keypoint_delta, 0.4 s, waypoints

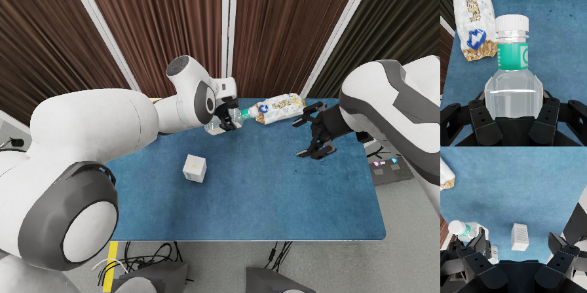R 224 599 271, -52 86 -1, 0 -1 -100, 85. L 51 749 420, 47 88 3, 7 0 -100, 60. Camera 873, 1 92 38, 100 -1 0

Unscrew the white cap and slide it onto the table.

R492549590447461491457460491 L496490467538474544544474464
